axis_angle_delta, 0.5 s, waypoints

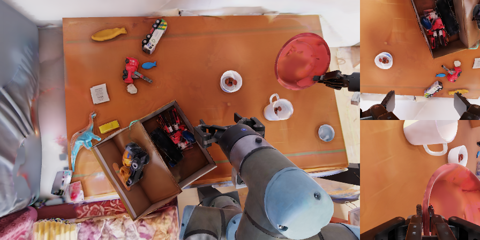R 491 -98 134, 41 57 -71, 34 62 70, 11. L 374 446 430, 48 0 -88, 2 100 1, 88. Camera 335 601 964, 10 -11 -99, -19 -98 9

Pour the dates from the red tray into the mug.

right position: 1.3 -2.1 -5.7; rotation: 0.32 0.63 -0.70 29.8; gripper: 0.0
